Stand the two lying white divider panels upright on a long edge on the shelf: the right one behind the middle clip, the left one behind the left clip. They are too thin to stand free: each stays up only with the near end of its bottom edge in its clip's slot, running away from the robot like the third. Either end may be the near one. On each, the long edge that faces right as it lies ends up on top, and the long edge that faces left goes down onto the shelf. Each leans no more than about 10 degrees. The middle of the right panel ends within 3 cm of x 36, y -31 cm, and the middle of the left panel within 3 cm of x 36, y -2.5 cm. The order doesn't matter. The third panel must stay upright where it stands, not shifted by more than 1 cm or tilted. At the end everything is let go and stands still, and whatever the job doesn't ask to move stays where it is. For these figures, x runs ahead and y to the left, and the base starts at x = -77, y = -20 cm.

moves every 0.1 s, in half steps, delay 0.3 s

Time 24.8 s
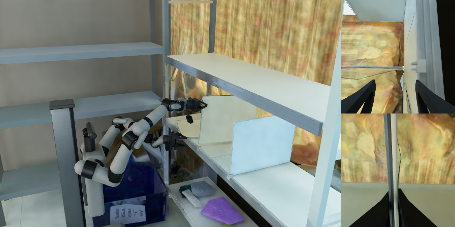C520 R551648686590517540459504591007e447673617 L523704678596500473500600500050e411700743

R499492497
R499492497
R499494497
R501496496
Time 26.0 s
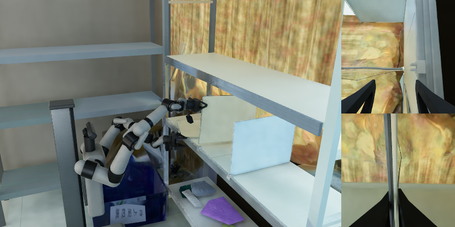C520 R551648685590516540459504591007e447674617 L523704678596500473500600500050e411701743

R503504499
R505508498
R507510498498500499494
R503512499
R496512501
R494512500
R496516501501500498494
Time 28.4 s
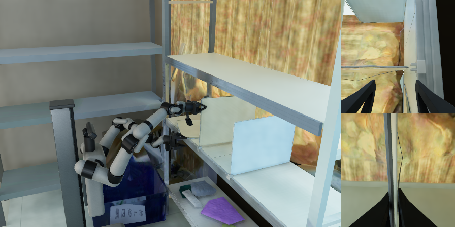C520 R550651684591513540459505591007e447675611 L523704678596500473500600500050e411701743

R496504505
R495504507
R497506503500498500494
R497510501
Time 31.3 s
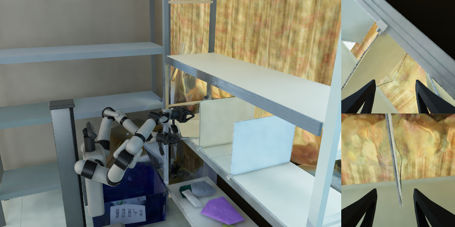C520 R529658674588515545456491589045e441684585 L512710698598505483510560579050e394685748

R492510487520494516500 L487492525538494490500
R491508488522494516500 L486494523539494492500
R491512488522494516500 L487486519539496491500
R493512489522496516500 L490486518538496488500e484486498
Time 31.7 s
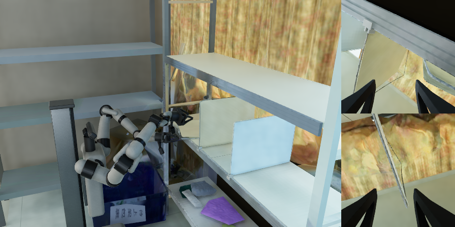C520 R527661673584519552454473585045e441688582 L510710703599504487511535593050e390680747

R493512489522494516500 L490492516539496491500e482492502
R493514491522494516500 L491496520538496494500
R493514491522494516500 L491494520539494497500
R493516491520494516500 L491488514539496497500
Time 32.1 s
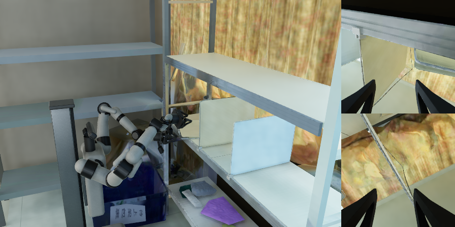C520 R525664671579520558455455577045e441693578 L508709706599501490510507599050e387675745

R494516492522494516500 L492492512541496498500e481484493
R494516492522494516500 L493496514540496499500e481490500
R494520492522494516500 L492492516539496499500
R494520492522494516500 L493488514539496497500
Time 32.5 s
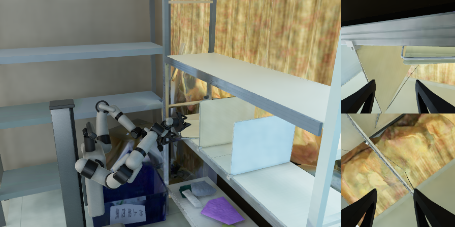C520 R524668669574521564458440568045e441698575 L506710710600502493507480598050e384671743

R496522492522494516500 L494490511541496498500
R497522490522494516500 L494494511541496498500e489484488
R496524492522494516500 L497494509541496498500e489490494
R496524492522494516500 L497492509537496496500
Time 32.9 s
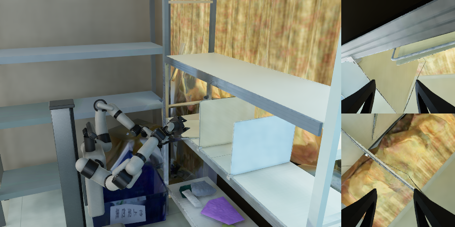C520 R523672668569519570464426556045e440703572 L505711713600504496505454588050e382668741

R498526493522494516500 L496488505539498497500
R498526493522496516500 L496490505541498498500
R498528493522496516500 L497494509541496498500e495490490
R496530494522494516500 L497494508541496498500e496496499
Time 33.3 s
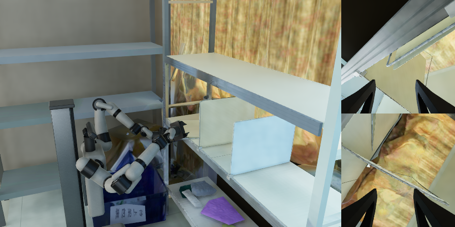C520 R522678667563516576471414542045e439708570 L504711715600505500503431572050e381666739

R500534494522494516500 L499488502537498496500
R500534494522496516500e490504486 L499492502539498497500
R501538496522496516500e490502486 L500492500541498498500e503494491
R497528497521494514500 L499490497539498497500
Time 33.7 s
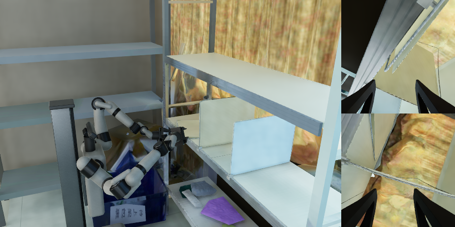C520 R521684666558511581480406528045e438713568 L504712718600504504502413550050e381663736

R498502495513496507500 L501492498524498498500
R502514494510498508500 L501496498518500498500
R501524496512498508500 L501496498520500498500
R501526496511498510500 L501494498520500498500e503506510
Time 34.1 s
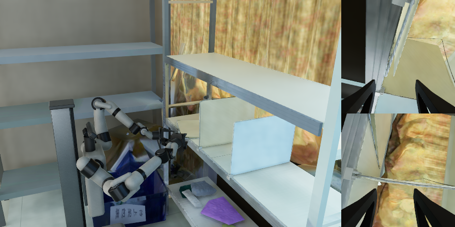C520 R521691666554506584489402514045e436715566 L504711718600503507501403525050e382662734

R501524498507498509500e498490495 L499492496518500498500e502514520
R501510498505498504500e498484495 L501496498509500499500
R496496501506498500500 L501500498508500501500
R493482502509498499500 L500496494511502500500e502508511
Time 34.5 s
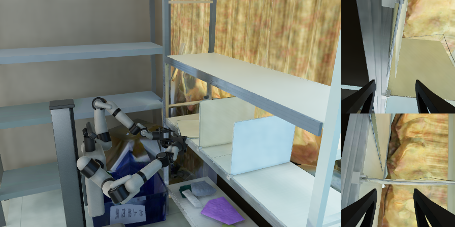C520 R521696665552504585495400507045e436717565 L504711719600501509500401512050e382662733

R498504499507498505500 L499496496513500498500e503512516
R500510500507498505500 L501498498511500500500
R500508500 L501496498507500498500
R500506500 L501492496
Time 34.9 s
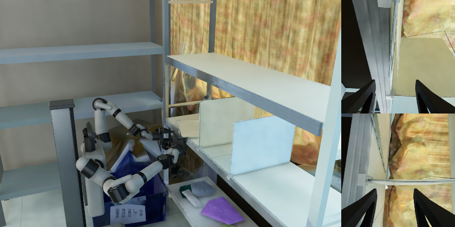C520 R521698665551501586498400503045e436716565 L504712718600501509501400504050e383663735

L501492496
L501494496
L501494496
L501494498e497504508
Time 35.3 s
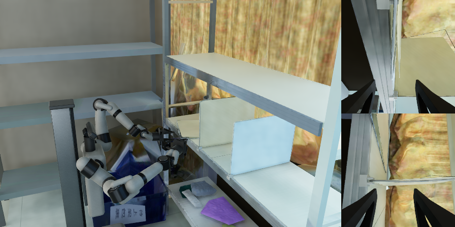C520 R521699665551500586499400501045e436716565 L504712719599501510501400501050e383664736

L500496500e497504508
L500496500
L501496498
L500496500
L519494500
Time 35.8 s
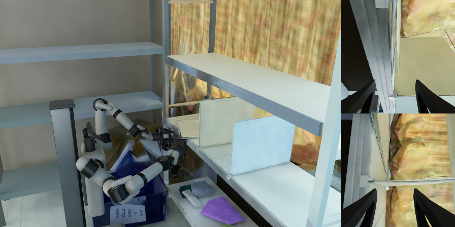C520 R521699665550500586499400501045e436716565 L504712718600501510500400500050e384665736

L538494501498502499500
L553500500e540524512
L551508499e543532517
L545512505
L530512506
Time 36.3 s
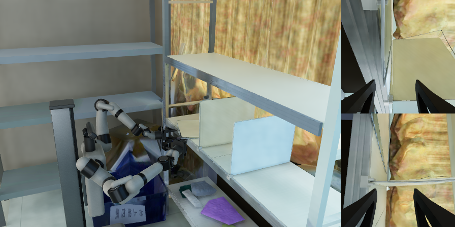C520 R521699666550500586499400501045e436716565 L510709719600498510498400501050e387666736

L524508498501502504481e521522512
L522506497501502503481e517528519
L519508507497500501491
L516510508
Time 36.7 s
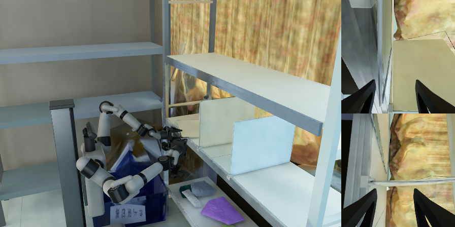C520 R521699666550500586499400500045e436716565 L518710719600499509499400501045e393670738

L513504500
L510504497501502503486e509518512
L506506496501502503486e507522517
L505506504499498502492
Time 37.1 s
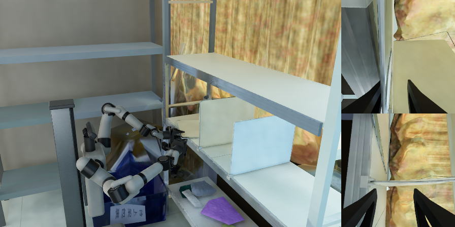C520 R521699666550500586499400500045e436716565 L522710720600499509499400501030e396674740

L504504506
L508498501
L511502500e508516507
L506504500499500502484e507516509
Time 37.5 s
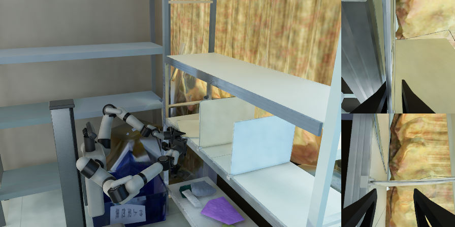C520 R521699666550500586499400500045e436716565 L523710720600499508499400501015e397677741

L501506503499500502484
L499500504499500502495
L499498502500500500495
L499498502500500500495
